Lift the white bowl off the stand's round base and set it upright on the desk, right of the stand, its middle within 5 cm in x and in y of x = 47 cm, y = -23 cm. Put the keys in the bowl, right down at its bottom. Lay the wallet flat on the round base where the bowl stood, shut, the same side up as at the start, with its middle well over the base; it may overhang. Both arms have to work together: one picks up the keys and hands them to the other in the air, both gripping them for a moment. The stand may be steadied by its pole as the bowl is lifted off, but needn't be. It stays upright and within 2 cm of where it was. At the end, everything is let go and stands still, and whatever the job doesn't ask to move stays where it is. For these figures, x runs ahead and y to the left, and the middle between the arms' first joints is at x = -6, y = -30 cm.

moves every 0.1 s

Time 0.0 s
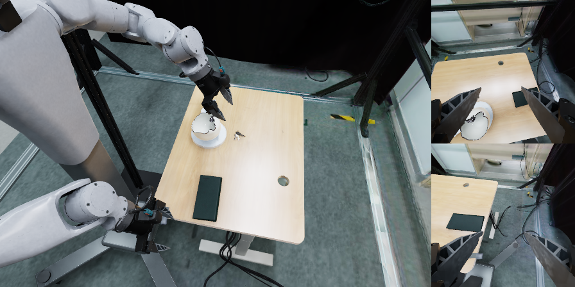C553 R469682309560580498495500400079e368614266 L509655401553583482467500405079e429616474

L501504499500499500500e501502498
L505515495498497502500e502508493
L508531489497494504500e504515485
L509547483496491505500e506522477
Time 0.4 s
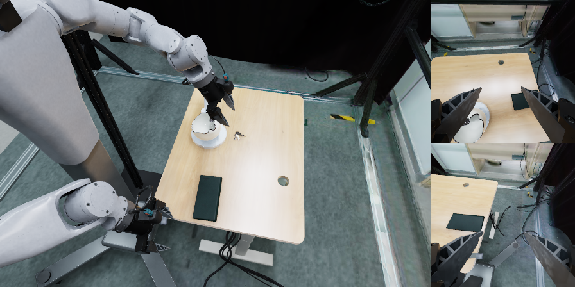C553 R469682309560580498495500400079e368614266 L513663399552584483474497403078e430619470

L506560476496490506500e506526470
L502570469497491507500e505529463
L496575462498492506500e505529457
L489576457500493505500e503528454
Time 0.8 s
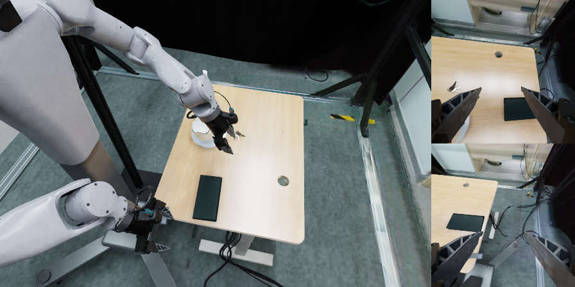C553 R469682309560580498495500400079e368614266 L514690387549586487488492401078e432630455

L483574454502496504500e501525451
L480566451503499501500e499521451
L478555452504501499500e498517453
L478544455504502498500e497513457
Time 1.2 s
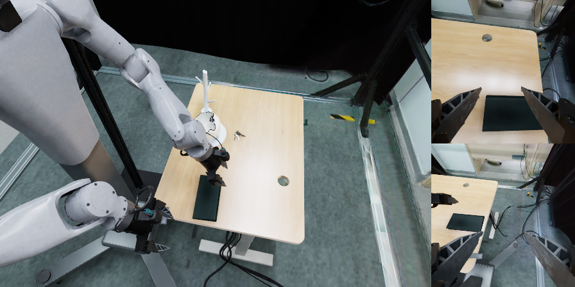C553 R469682309560580498495500400079e368614266 L508714370550586493491497400078e432638437

L481533461503503497500e496509464
L485522470502504497500e497505473
L491512482501502499500e498503484
L496505492e499501493
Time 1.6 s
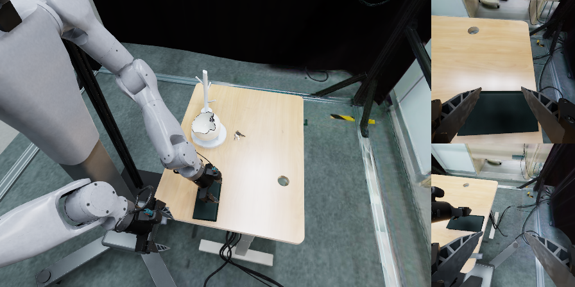C553 R469682309560580498495500400079e368614266 L503722360552585493488500401078e431640427

L499501498
hold
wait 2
L508511493500501499500
L516521486
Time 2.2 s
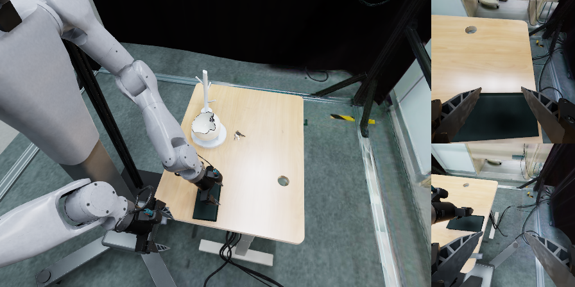C553 R469682309560580498495500400079e368614266 L505725358553585492487499401078e432640424

L517522485
L510520491
L503522497
L487515501501504500500
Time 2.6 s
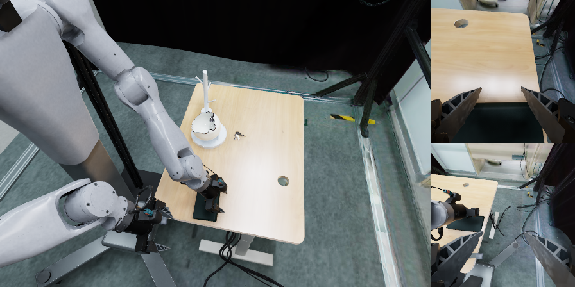C553 R469682309560580498495500400079e368614266 L508733354553584492486499401078e433638415

L475505501501507500500
L468502503501509500500
L467502503501509500500
L467502504500510501500
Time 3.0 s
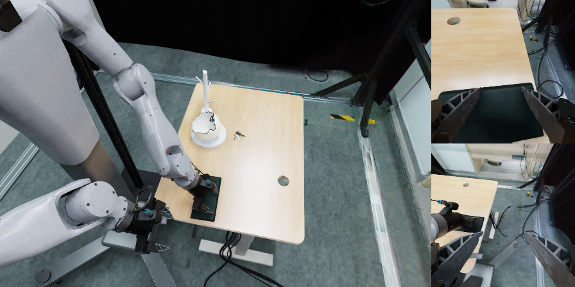C553 R469682309560580498495500400079e368614266 L497733354553584486474500403078e430641424

L466503505500510501500
L466504508501511501500
L466504508501511501500
L466503509500511501500
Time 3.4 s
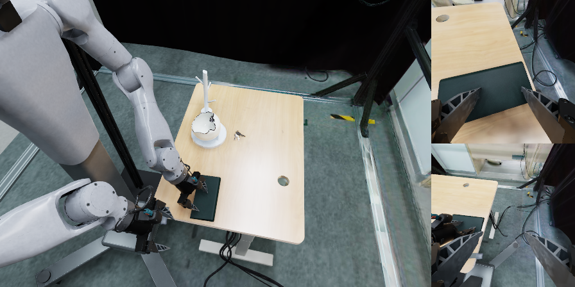C553 R469682309560580498495500400079e368614266 L485733356550584478460500408078e426642434

L466503510500511501500
L466504512501511501500
L467504513501511501500
L467504514501511501500
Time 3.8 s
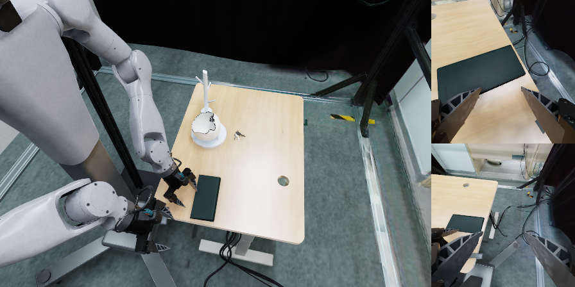C553 R469682309560580498495500400079e368614266 L473733360546584471446500416078e424640444

L467504515501510501500
L468503516501511501500
L471501515500511501500
L473501518500512501500
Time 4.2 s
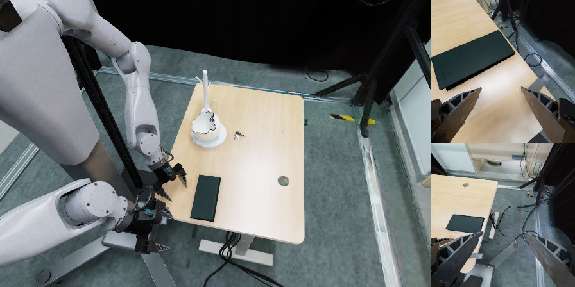C553 R469682309560580498495500400079e368614266 L461734365540584464434500425078e422637453

L473501518500514500500
L480501515501508500500
L488501511
L490500506
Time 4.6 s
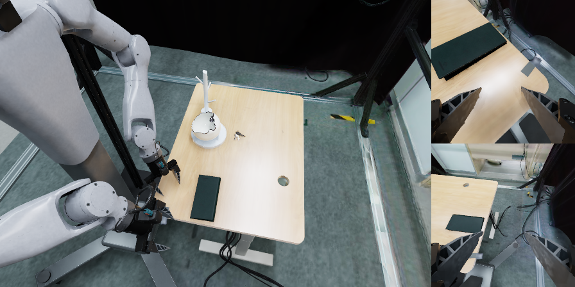C553 R469682309560580498495500400079e368614266 L454734370537584461427500432078e422634459

L490501507
L496480506
L504459505
L510447507
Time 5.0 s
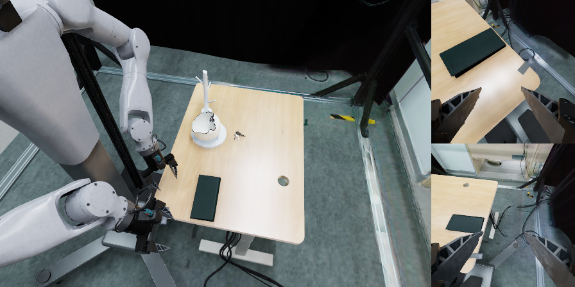C553 R469682309560580498495500400079e368614266 L453724372536585461427500432078e422630465

L510446511
L509447514
L509447514
L507468509
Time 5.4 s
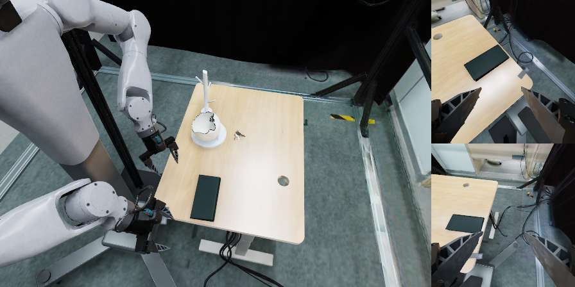C553 R469682309560580498495500400079e368614266 L455704377536585461427500432078e422621474

L504489504
hold
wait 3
L503501500e501501499
L510505499501498499500e503504495
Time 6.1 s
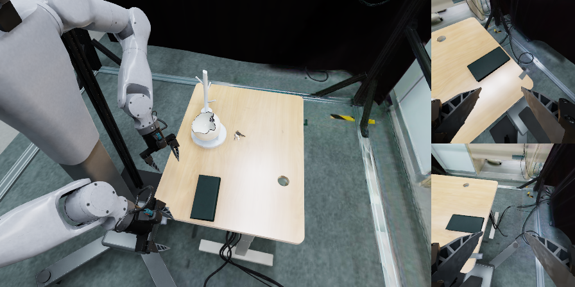C553 R469682309560580498495500400079e368614266 L457703378537585462427501431078e423620474

L521510498501496499500e505509490
L530514495501494499500e507513485
L539517494502492499500e510516479
L545518493503491499500e512518474
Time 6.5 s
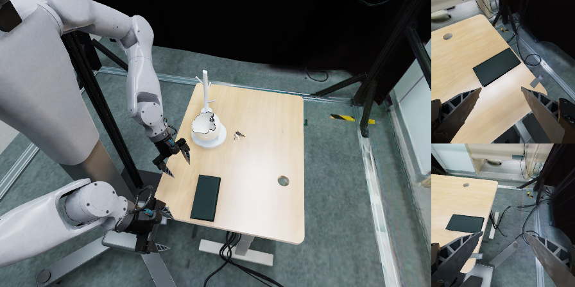C553 R469682309560580498495500400079e368614266 L469710377541585468434503425078e426625468

L550518491502489499500e513519470
L551518489502487499500e514518465
L551517488502486500500e516517461
L549515485501486502500e516515458
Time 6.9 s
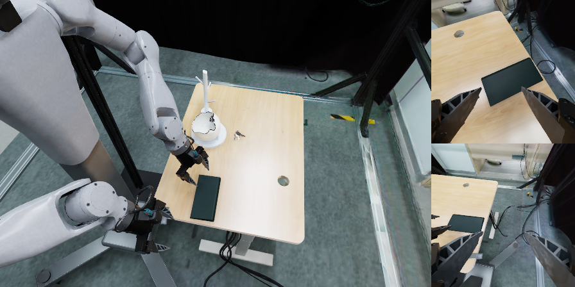C553 R469682309560580498495500400079e368614266 L489717373545587479449506414078e431631454

L545513484501486503500e515512456
L539512483501486504500e514510454
L532511481500486505500e513506454
L525510480500487506500e512503455
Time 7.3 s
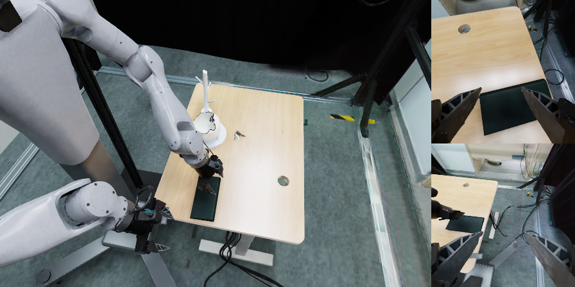C553 R469682309560580498495500400079e368614266 L503723367542590488466504406078e437635436

L518509480500488506500e510501457
L511508480500489506500e508499460
L505506481499491507500e506497464
L501505483499492506500e504496469
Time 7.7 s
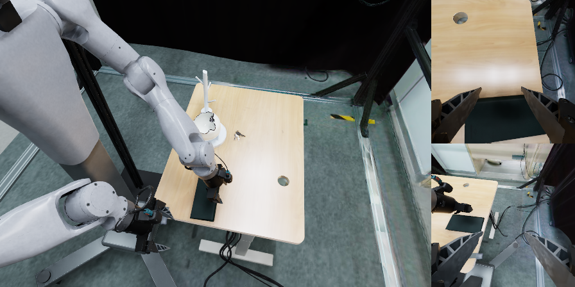C553 R469682309560580498495500400079e368614266 L507726360535593494480501402078e440634421

L499504486500494505500e503496474
L498503488500496504500e502496480
L499501492500497503500e501497488
L500500497e501499495
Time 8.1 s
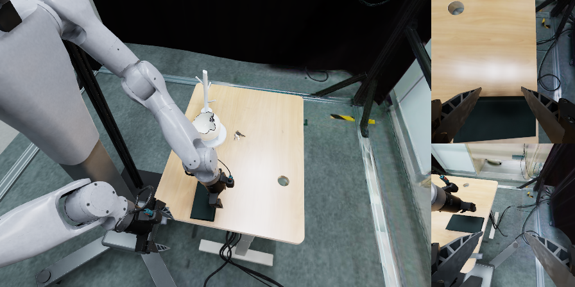C553 R469682309560580498495500400079e368614266 L506727357531595496485500401078e441633414

hold
hold
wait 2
L500510499
L500520499500501499500
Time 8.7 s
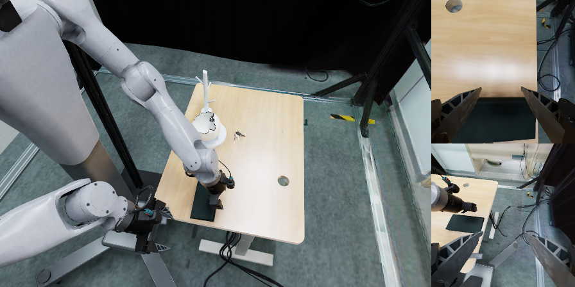C553 R469682309560580498495500400079e368614266 L506730356531595495486499401078e441633412

L499522500
L499518500
L494509500
L487502501500502500500
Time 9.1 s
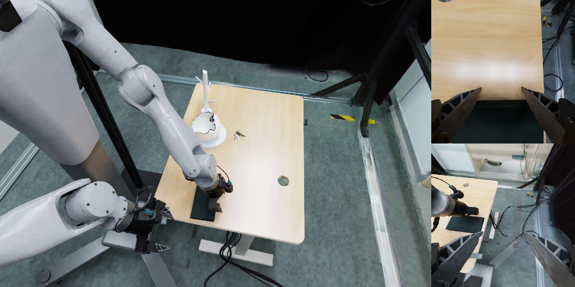C553 R469682309560580498495500400079e368614266 L505735356531595495484500401078e440633409

L477501500500506500500
L471502501500509500500
L468502499500511500500
L467503501500511501500
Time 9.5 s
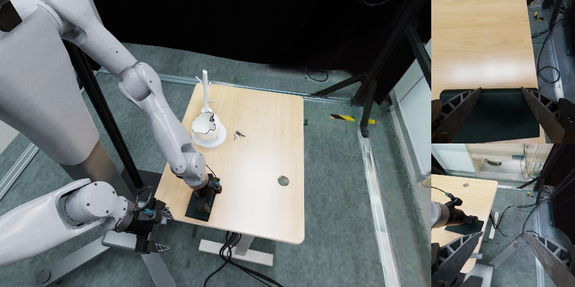C553 R469682309560580498495500400079e368614266 L495735355530595491473499404078e436637419

L467503502501511501500
L467503504501511500500
L467503504500511500500
L466503506500511501500
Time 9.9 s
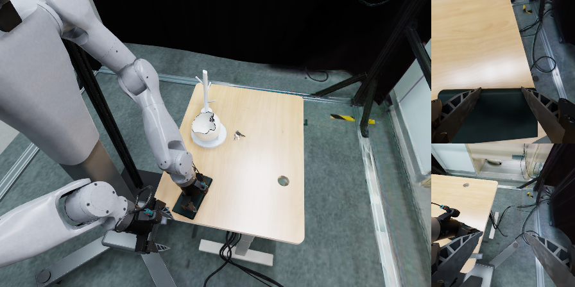C553 R469682309560580498495500400079e368614266 L483735356529595486459500409078e433639428

L466503507501511501500
L467503508501510500500
L467503509500510500500
L467503510500511501500
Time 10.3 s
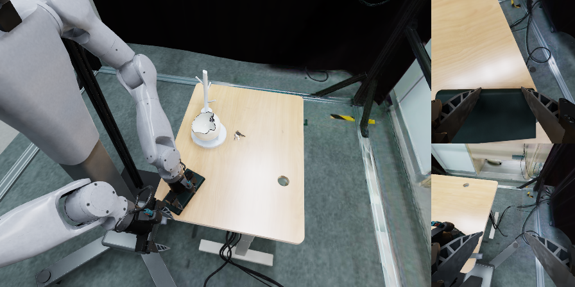C553 R469682309560580498495500400079e368614266 L471735358527595483446500416078e430640436

L468502511501511501500
L469502512501511500500
L468503513500513501500
L467503515500514501500
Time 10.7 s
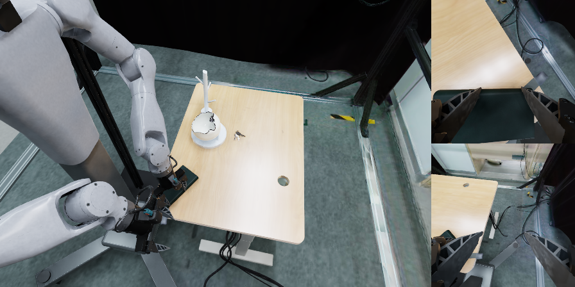C553 R469682309560580498495500400079e368614266 L460735362524595478433500426078e428638443

L476503513501509500500
L483503509501503501500
L487502506
L487502506
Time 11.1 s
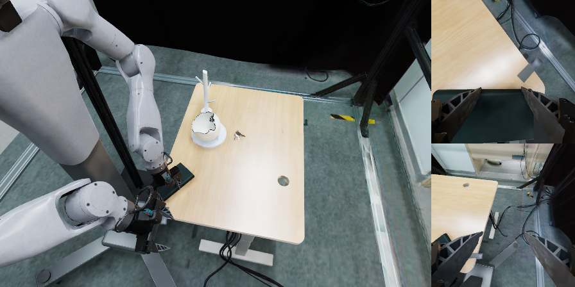C553 R469682309560580498495500400079e368614266 L454735365523595477429500429078e427637448

L493481506
L500460506
L508448507
L509447511
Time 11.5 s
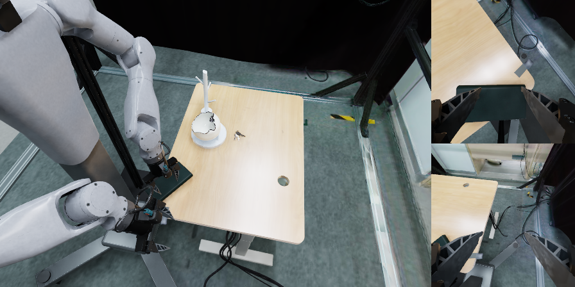C553 R469682309560580498495500400079e368614266 L454720368521595478429500430078e428634455

L508448514
L508448514
L505468508e510484514
L503489502e509490505
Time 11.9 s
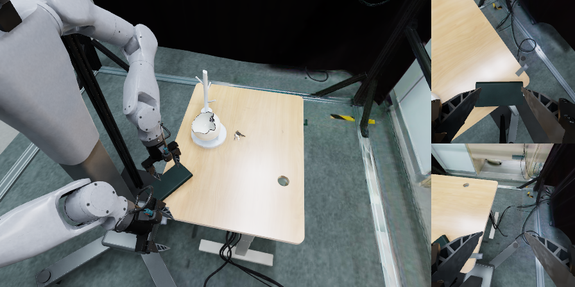C553 R469682309560580498495500400079e368614266 L456704372522595477429499429078e429628462

L500500502
hold
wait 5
L504514498
L508529495
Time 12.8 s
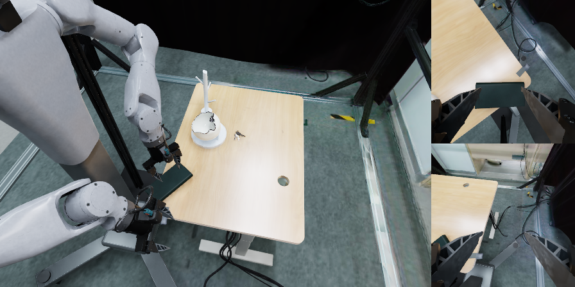C553 R469682309560580498495500400079e368614266 L457708371522595477429500430078e430628461

L506525497
L507524496
L510529494e510503485
L507524497e510501488
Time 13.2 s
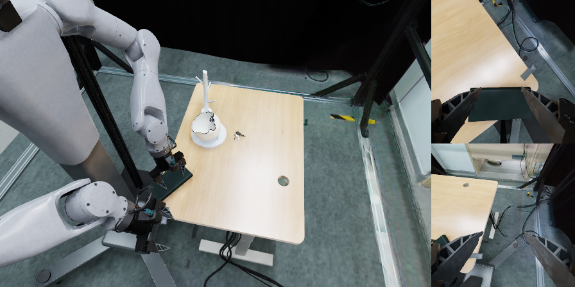C553 R469682309560580498495500400079e368614266 L460718370522595477429499429078e432630456

L508524497
L509530494
L506524496
L502521499
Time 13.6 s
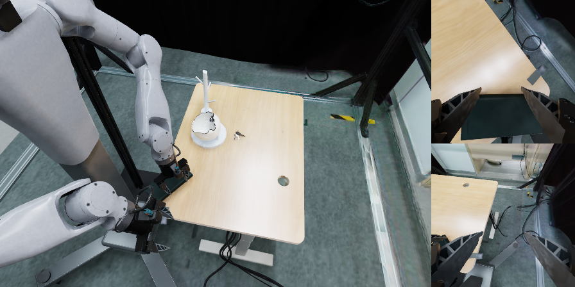C553 R469682309560580498495500400079e368614266 L463728368522595478429500429078e434632451

L501523499
L499522500
L498517500
L493508505
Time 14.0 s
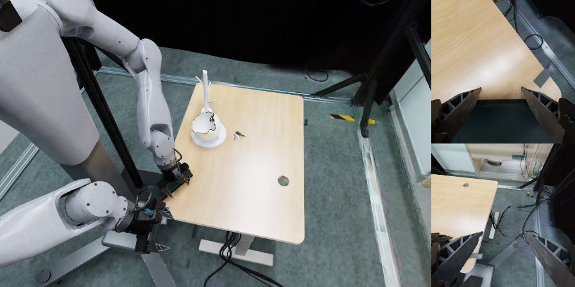C553 R469682309560580498495500400079e368614266 L463735369522595478429500429078e433633449

L487503511
L485501514
L485502515
L488501512
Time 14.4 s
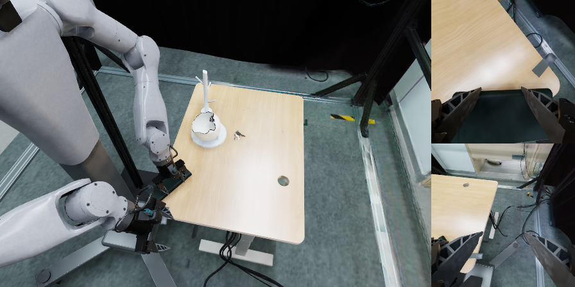C553 R469682309560580498495500400079e368614266 L458735373522595477429500429078e431632453

L490502510
L494502506
L496502504
L500485501
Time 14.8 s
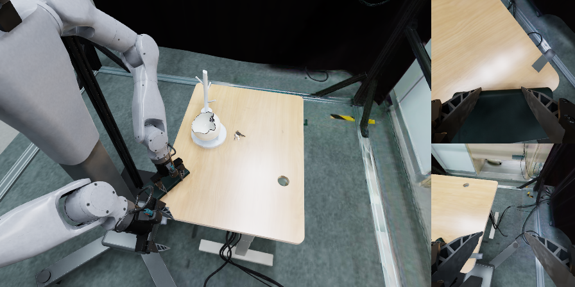C553 R469682309560580498495500400079e368614266 L456734375522595478429500430078e431631455

L503468499
L508458501
L509457507
L507458512
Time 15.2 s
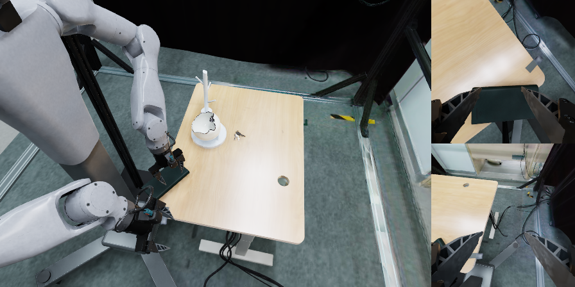C553 R469682309560580498495500400079e368614266 L458719377521595478429500430078e432627461

L507458511
L505474507
L504491502
hold
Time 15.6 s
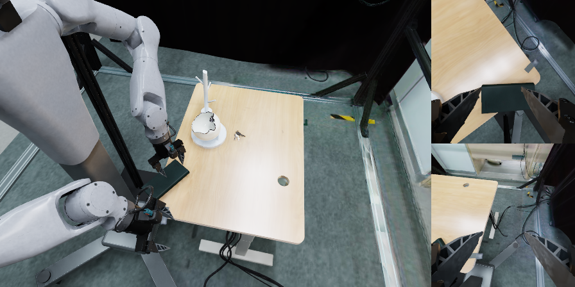C553 R469682309560580498495500400079e368614266 L459711379522595478429500430078e432622467

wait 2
L505501511502499500500e503494504
L516504539504495502500e509475516
L531504575505489503500e510452531
L545497604506482502500e503437539
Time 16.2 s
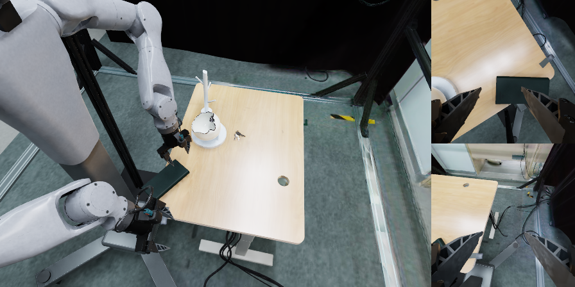C553 R469682309560580498495500400079e368614266 L466712398519597483437499422078e434611473

L547486611504476500500e491435539
L539480596501476498500e483446532
L524484563499483498500e484466520
L510492527500493499500e492486508
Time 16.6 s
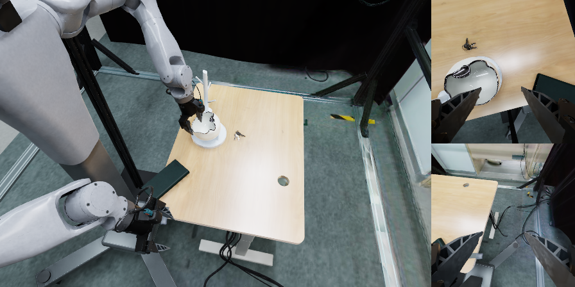C553 R469682309560580498495500400079e368614266 L479706429524597490460500408078e430593484

L503498507
hold
hold
hold
hold
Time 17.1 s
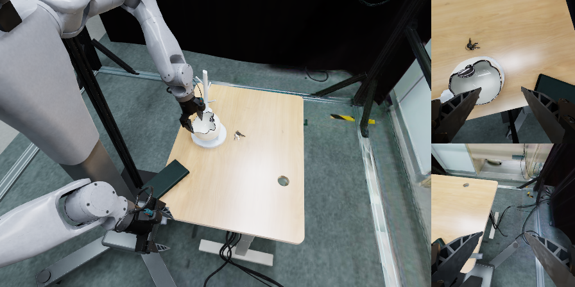C553 R469682309560580498495500400079e368614266 L479706430524597490460500408078e430592484

L501515499499504500467
L503530498499507500467
L501530499500506501480
L501522499501503501491
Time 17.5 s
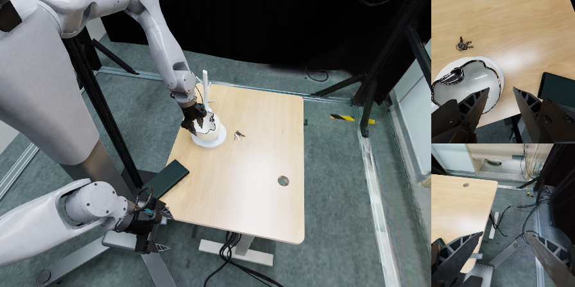C553 R469682309560580498495500400079e368614266 L480715430523597488454500411045e433596482

L503517499500501500494
L502516497500501500491
L501516498500500500494
L500510498500500500461
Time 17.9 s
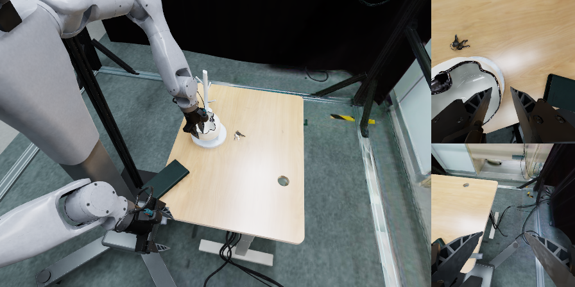C553 R469682309560580498495500400079e368614266 L482720429523596487454499411029e435599479

L499505500501500501464
L499501500500501501478
L499501500500500500493
L499501501500500500495
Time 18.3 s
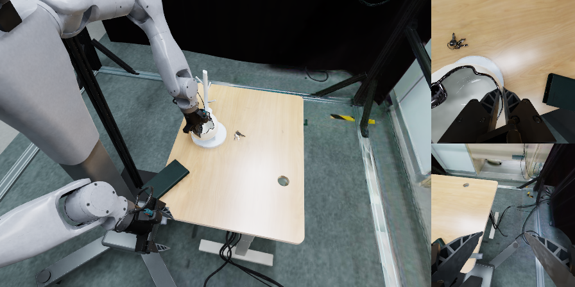C553 R469682309560580498495500400079e368614266 L482721428523597487453499412005e436600478

L500500501500500500495
L500500501500500500495
L502485495
L503469488
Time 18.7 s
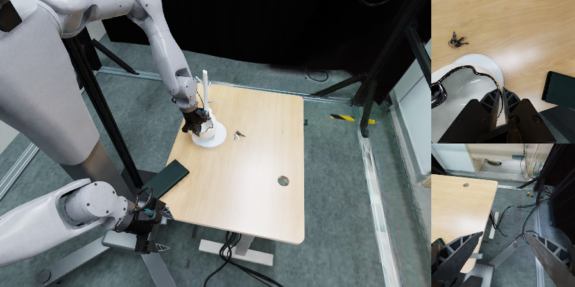C553 R469682309560580498495500400079e368614266 L480718428521597488453500412005e435599479

L510459478
L514459473
L510475482
L507489491
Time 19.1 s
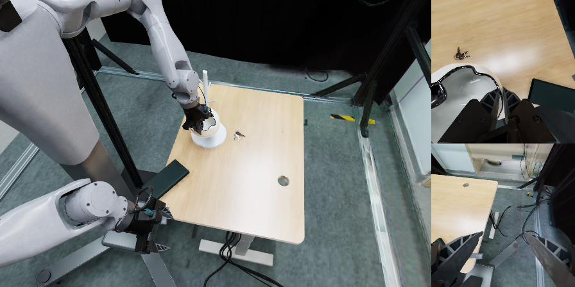C553 R469682309560580498495500400079e368614266 L483707421522597487453499412005e435595480

L503497499
L502498499
L502498499
L502498499
L502498499
L502499499
hold
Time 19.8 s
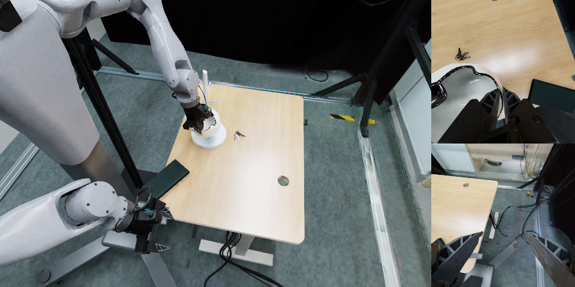C553 R469682309560580498495500400079e368614266 L484706421523597487453499412005e436595480

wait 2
L503501498e503502498
L511504492501501499495e509506492
L522508483502502498495e517513483
L531510472502502498495e524519473
